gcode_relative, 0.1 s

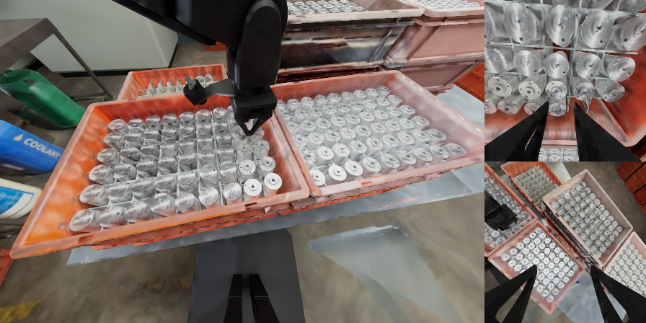R 532 -253 527, 45 33 -83, 81 -55 22, 84. L 441 12 220, 0 1 -100, 98 21 0, 39. Base. Camera 218 25 444, 50 0 -87, 0 -100 0

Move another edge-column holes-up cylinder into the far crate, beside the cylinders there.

T1 G91 G1 X0.0 Y0.0 Z0.0 A0.0 B0.0 C0.0 S84.5
T2 G91 G1 X-1.5 Y-0.6 Z0.6 A-0.1 B0.0 C-0.3 S38.9
